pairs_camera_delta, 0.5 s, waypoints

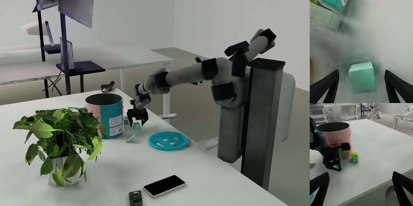R 173 -144 2119, -99 15 1, -4 -34 94, 89. L -102 120 2071, -11 77 63, 95 -10 29, 62. Camera 845, 0 -94 -34

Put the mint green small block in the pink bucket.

R: position x=+0 y=+0 z=+0 rotation rx=-0.1 ry=+0.0 rz=-0.1 grip=+1 | L: position x=+1 y=-2 z=+1 grip=-40
